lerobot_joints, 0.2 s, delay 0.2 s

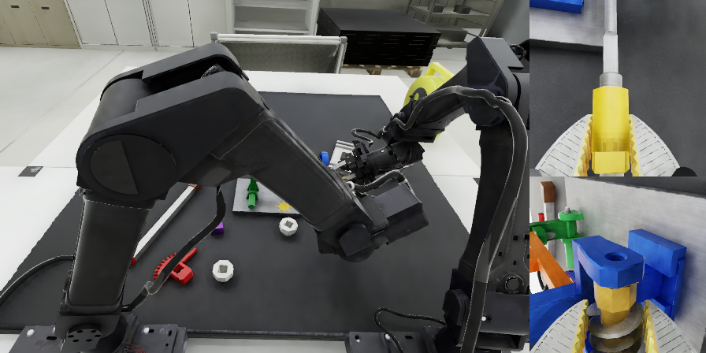R joints -2 124 74 -46 -60 -7, 366 -134 74, 0 86 -51, 1 -51 -86, 27. L joints -73 116 67 -14 -38 -70, 215 -129 74, 69 -20 -70, -2 -97 25, 18. Camera -155 38 522, 76 -1 -65, 2 -100 4
{"right_j1.pos": -1.7, "right_j2.pos": 123.8, "right_j3.pos": 74.4, "right_j4.pos": -46.5, "right_j5.pos": -59.7, "right_j6.pos": -6.6, "right_grip.pos": 31, "left_j1.pos": -72.6, "left_j2.pos": 115.7, "left_j3.pos": 66.8, "left_j4.pos": -14.0, "left_j5.pos": -37.7, "left_j6.pos": -70.2, "left_grip.pos": 20}

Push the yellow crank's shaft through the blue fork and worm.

{"right_j1.pos": -1.8, "right_j2.pos": 124.1, "right_j3.pos": 74.5, "right_j4.pos": -47.0, "right_j5.pos": -60.1, "right_j6.pos": -6.6, "right_grip.pos": 0, "left_j1.pos": -71.7, "left_j2.pos": 116.1, "left_j3.pos": 67.9, "left_j4.pos": -14.5, "left_j5.pos": -37.4, "left_j6.pos": -70.4, "left_grip.pos": 0}
